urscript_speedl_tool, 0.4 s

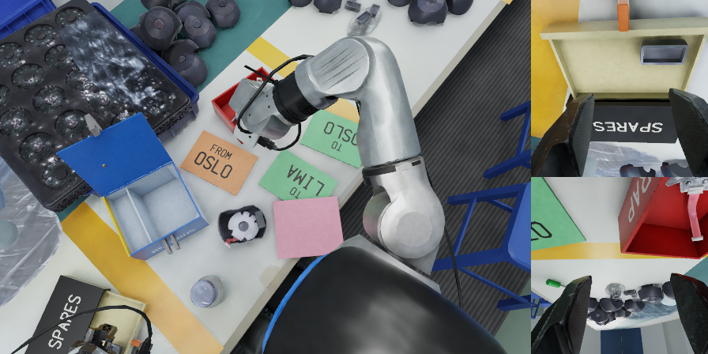R 29 590 352, 29 82 50, -81 -7 59, 55. L -270 618 -96, -20 97 13, -33 5 -94, 49. Camera 690, 0 95 31, 100 0 0

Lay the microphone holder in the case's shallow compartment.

speedl(in_tool([0.000, 0.000, 0.000, 0.00, 0.00, 0.00]), a=5) # right
rq_move(82) # right
speedl(in_tool([0.004, 0.040, -0.003, -0.08, 0.00, -0.04]), a=5) # left
rq_move(101) # left
